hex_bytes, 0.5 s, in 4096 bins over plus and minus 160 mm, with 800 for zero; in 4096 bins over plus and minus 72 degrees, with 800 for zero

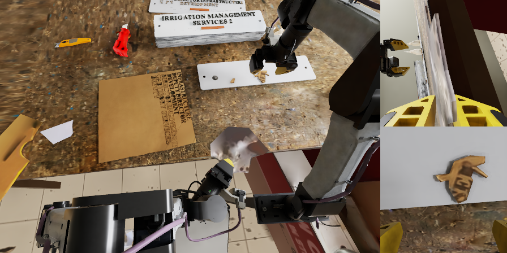R 286 490 412, -5 100 4, 100 5 4, 82. L 134 555 92, 60 25 76, -17 97 -19, 14. Camera 564, 2 93 37, 100 -2 0

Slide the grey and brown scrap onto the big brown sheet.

7EE8078087FC7EE80023F7F98087FC800800800D92
